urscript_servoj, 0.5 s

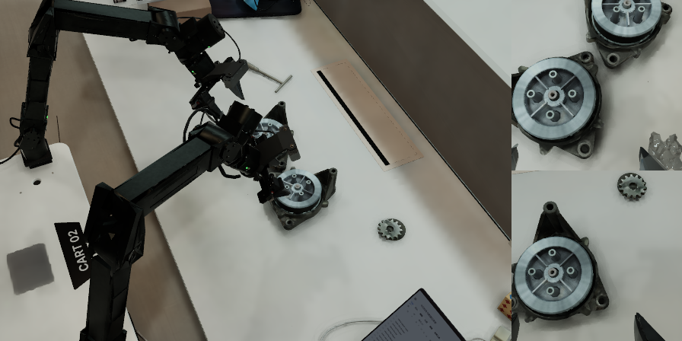R joints 29 109 96 -41 25 31, 462 -127 172, 65 -11 -75, -18 -98 -1, 77. L joints -15 109 94 -40 23 33, 455 117 159, 38 -52 -76, -82 -58 -1, 78. Camera 96 -806 1182, 26 56 -79, 91 -42 0
servoj([0.5110, 1.9016, 1.6672, -0.7156, 0.4407, 0.5494]) # right
rq_move(36) # right
servoj([-0.2640, 1.9052, 1.6356, -0.7001, 0.4062, 0.5779]) # left
rq_move(34) # left

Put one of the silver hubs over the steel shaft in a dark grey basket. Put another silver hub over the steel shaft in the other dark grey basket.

servoj([0.5127, 1.9127, 1.6543, -0.7320, 0.3970, 0.5498]) # right
rq_move(32) # right
servoj([-0.2626, 1.9083, 1.6362, -0.7021, 0.4062, 0.5808]) # left
rq_move(32) # left
